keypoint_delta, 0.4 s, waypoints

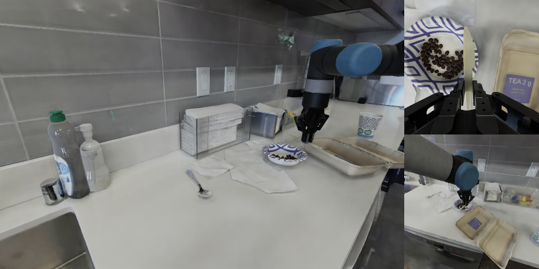R 365 246 626, 0 100 -1, 94 1 34, 12. Camera 341, 0 35 94, 100 0 0

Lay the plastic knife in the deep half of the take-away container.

R603484501513501507491500496
